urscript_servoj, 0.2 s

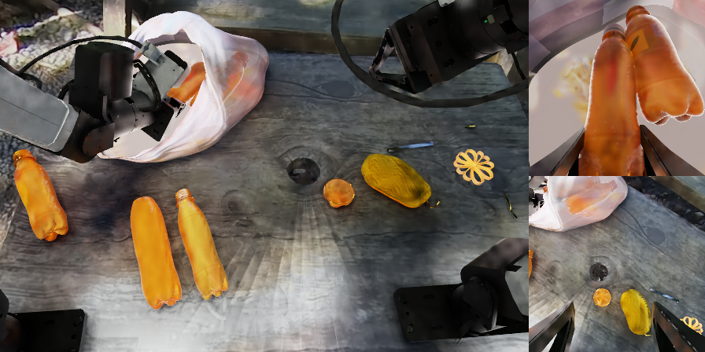R joints 27 62 72 -66 -2 -2, 228 -186 267, 48 28 -83, 50 -87 -1, 65. L joints -27 104 36 33 0 18, 386 117 44, 73 -37 -57, -58 -77 -25, 43. Camera -83 -1 550, 51 -7 -86, -7 -100 3
servoj([0.4715, 1.0748, 1.2591, -1.1601, -0.0341, -0.0379]) # right
rq_move(85) # right
servoj([-0.4641, 1.8206, 0.6353, 0.5778, 0.0033, 0.3097]) # left
rq_move(145) # left

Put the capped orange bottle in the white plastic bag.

rq_move(83) # right
servoj([-0.4534, 1.8671, 0.6560, 0.6559, -0.0058, 0.2731]) # left
rq_move(173) # left
